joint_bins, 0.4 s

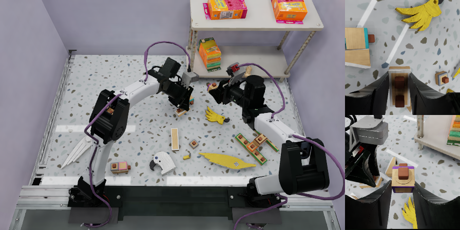R joints 10 81 44 18 -29 2, 392 -160 177, 75 60 -28, 57 -80 -18, 31. L joints -33 128 103 -35 33 9, 376 -47 72, 4 -69 -73, -79 -47 40, 31. Camera -170 15 961, 49 0 -87, 0 -100 1

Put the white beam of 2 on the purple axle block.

143 144 107 193 102 131 0 143 112 103 154 146 84 0
